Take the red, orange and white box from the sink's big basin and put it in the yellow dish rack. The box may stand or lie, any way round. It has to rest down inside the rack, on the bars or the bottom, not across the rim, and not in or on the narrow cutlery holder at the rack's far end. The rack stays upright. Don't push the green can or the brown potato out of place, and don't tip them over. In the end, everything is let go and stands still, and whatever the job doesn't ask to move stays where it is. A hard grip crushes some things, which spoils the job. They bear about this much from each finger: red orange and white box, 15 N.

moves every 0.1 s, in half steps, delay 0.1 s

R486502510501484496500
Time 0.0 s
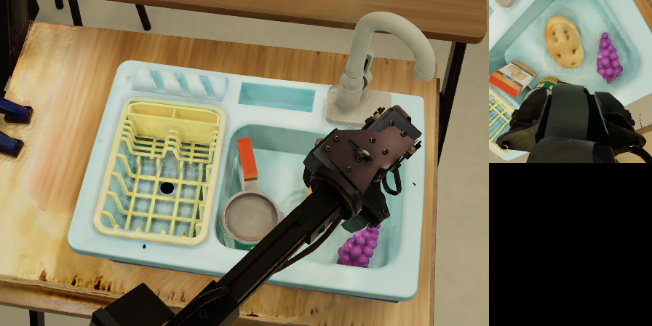C562 R525673329483598510435481573051

R468512521497466495500
R461510527497458495500
R455510534500454494500
R453514533498454493500
R456516532498456493500
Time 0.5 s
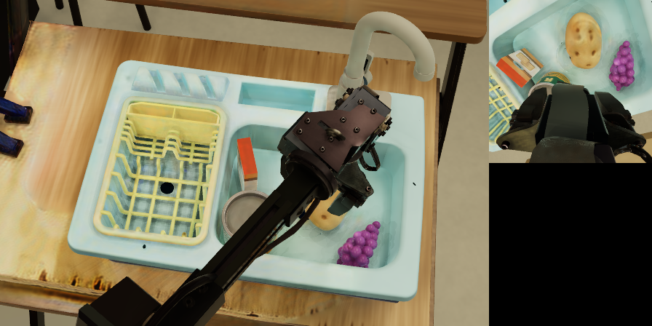C562 R519673333486599506417485554051

R456516532498456493500
R456516532498456493500
R456516532498456493500
R456520532498456493500
R470518520497472497500
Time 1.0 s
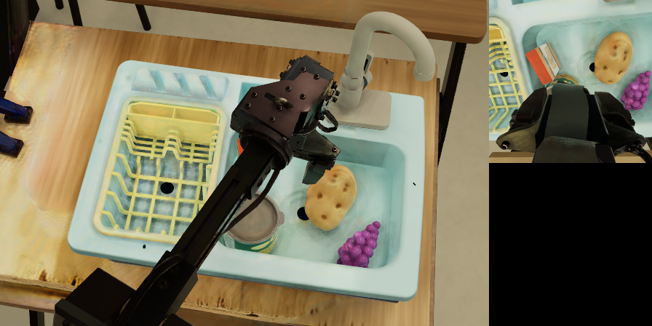C562 R510674341494600503402493519051

R472520516496476499500
R475522519497472497500
R475522519497472495500
R479520512497480497500
R480520510496484499500
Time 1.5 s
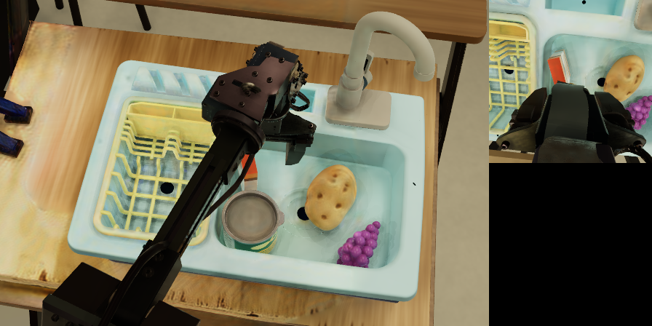C562 R506675344497600503400497504051

R482520509496482499500
R482520509496482499500
R480522510494482500500
R482522511494480498500
R482524509494482498500
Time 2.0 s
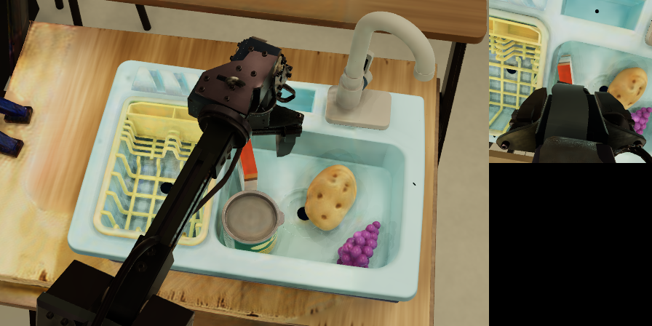C562 R503676346500600502400500491051

R486518504496490501500
R489516501497492501500
R493514502497494501500
R493512502
R494512500495496503500
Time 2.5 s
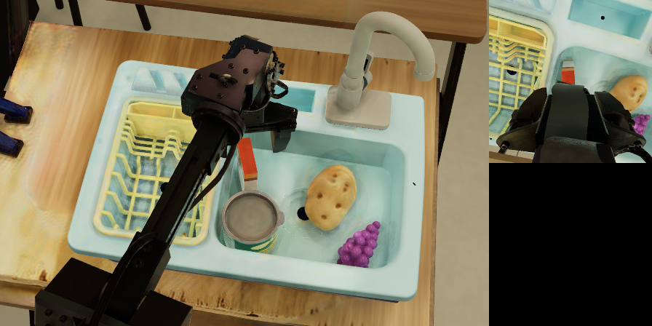C562 R503677347501600503401501488051

R492514497495496503500
R494512500
R496504501
R498504499
hold
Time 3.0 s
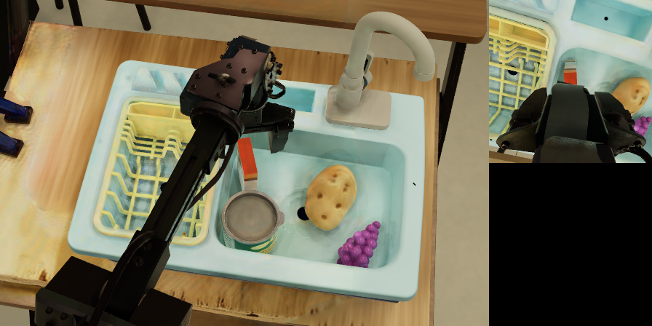C562 R502678348500600502401501487051

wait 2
R501514496500498500495
R502526494500496500495
R501520496500498500490
R503514497500500500490
R503516497503500499490
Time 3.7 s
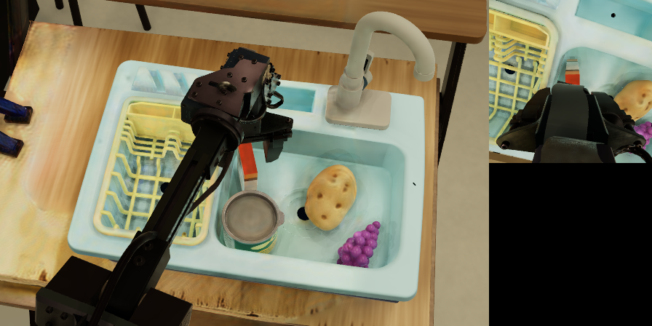C562 R502682347500600501401500484039

R505514497503500499490
R503510497500500500490
R504508499500502500494
R504512499
R504514501
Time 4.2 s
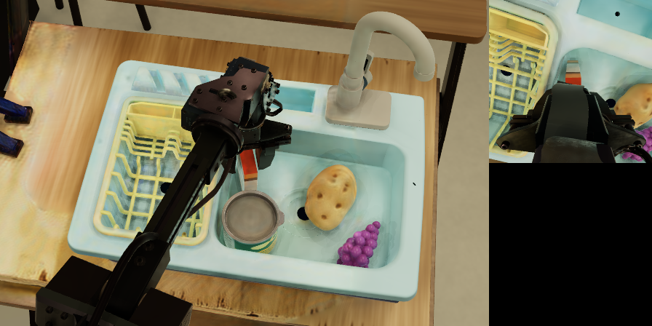C562 R502685347500600501401500484027

R503512499
R504506499503502499495
R504502501503500499495
R502498501503502499490
R503498499502502501490
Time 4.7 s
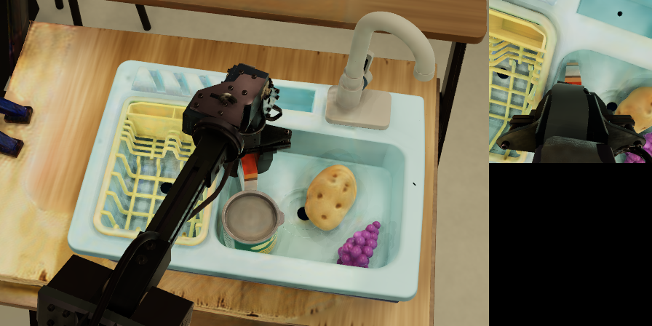C562 R502688347500600501401500484021

R502496501500500500491
R504496501501502498494
hold
hold
hold
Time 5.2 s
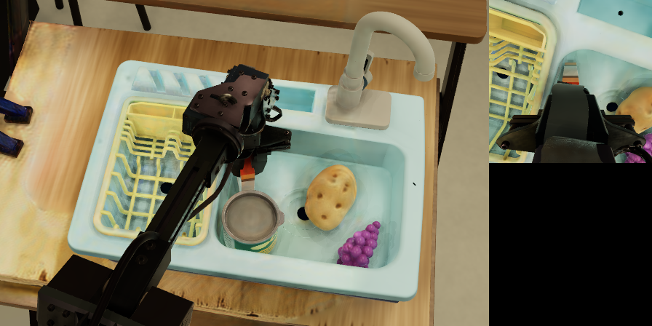C562 R502688346500600501401500484010

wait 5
R499456502
R501412504
R501388504
R501382503
R504428501
R503478503
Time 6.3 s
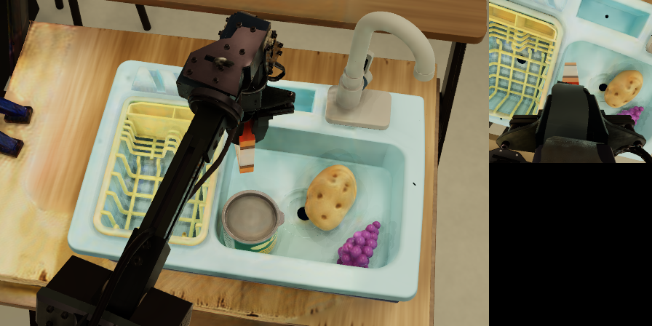C562 R502665347500600503401501483010

hold
R501504498
hold
R472500489497506501500
R444496479500514500500
R443492481500510500500
R436486483504508499500
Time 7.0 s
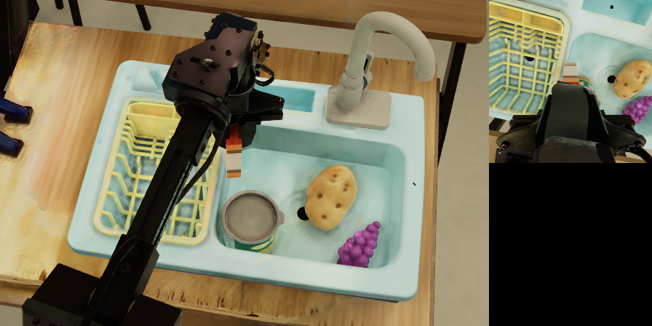C562 R495666344499600499400499491010

R431496479504512499500
R441496482503508499500
R444510486503508499500
R442530485504512499500
R453528484503508499500
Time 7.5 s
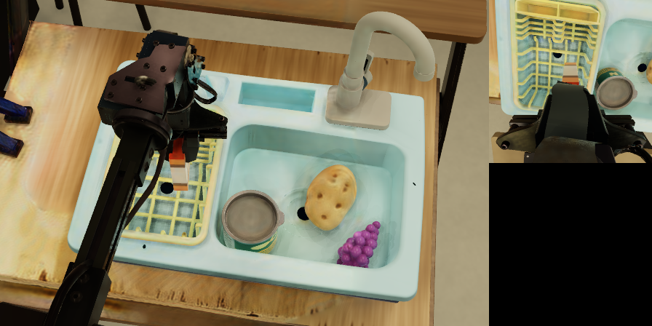C562 R481670339499600499400499504010

R469530492503506499500
R484536497503508499500
R489536496500508500500
R492530497502508501500
R492524499
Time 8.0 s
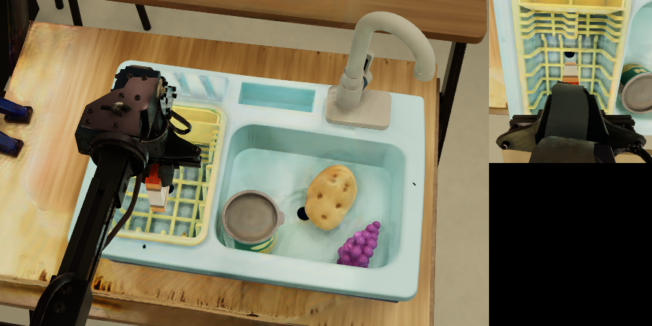C562 R477678338499600500401499512010

R494520498
R496516501
R497516501
R497516501
R497514501
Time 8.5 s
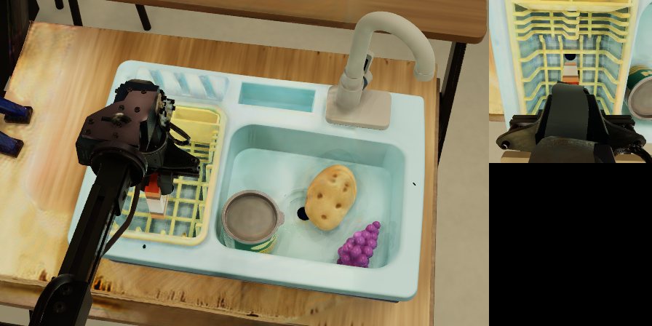C562 R477682337500600501401499512010

R497516503
R496512501
R496506501
R497504501
R497502501
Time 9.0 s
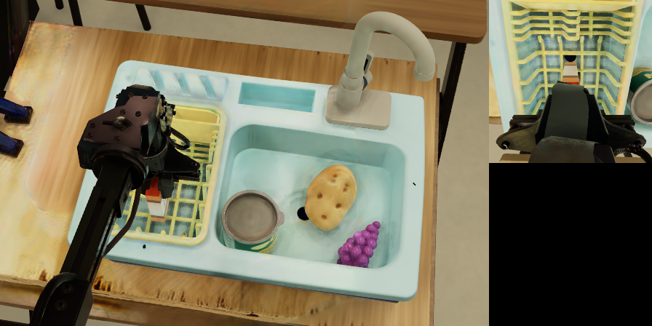C562 R477684338500600501401500512010

hold
R497502503
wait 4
R500500500500502500521
R500500500498502499521
R500500500498500499512
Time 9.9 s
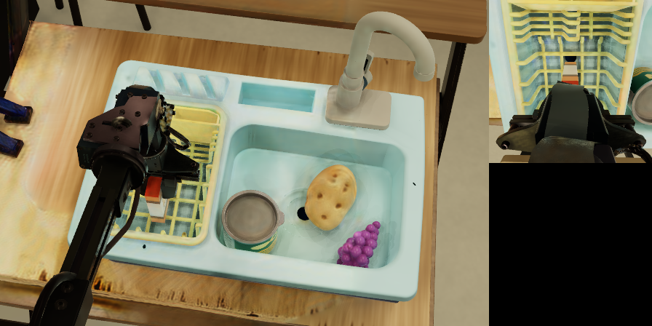C562 R477684338500600501401500513023

hold
hold
hold
hold
R500476500500500500522
R500450500500500500522
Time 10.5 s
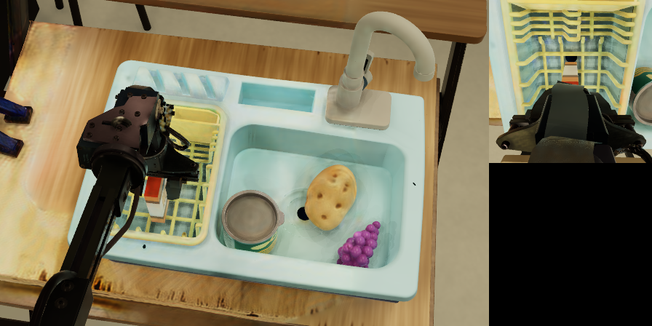C562 R477684338500600500401499513034

R500426500502500501512
R499414502
R501442503
R500476500
R501494498
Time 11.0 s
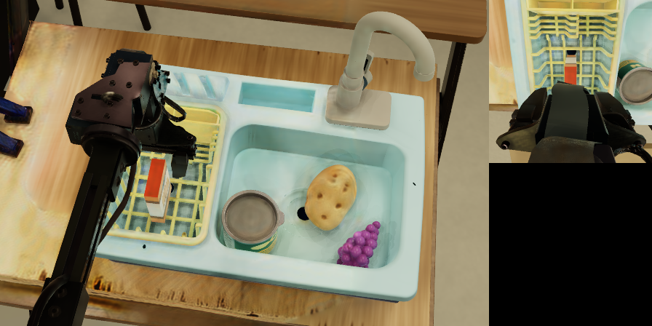C562 R477671338499600501401499513051

hold
hold
hold
hold
hold
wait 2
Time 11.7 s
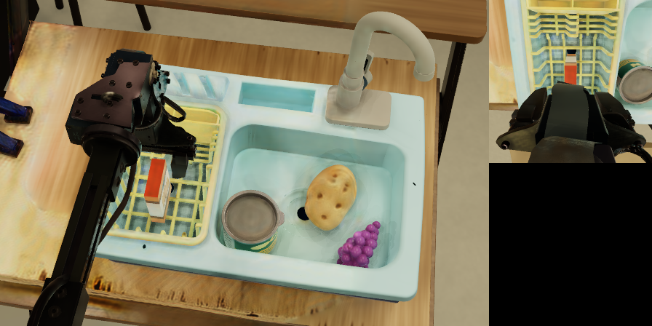C562 R477671338499600500401499513051

hold
hold
hold
hold
hold
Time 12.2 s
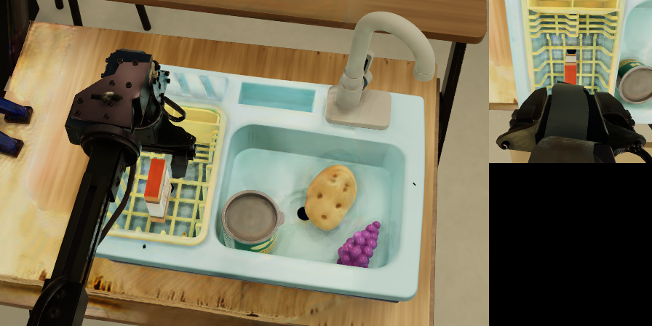C562 R477670338499600500401499513051

hold
hold
hold
hold
hold
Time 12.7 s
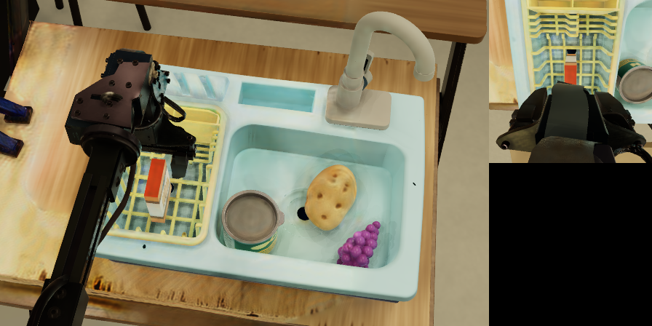C562 R477670338499600500401499513051

done
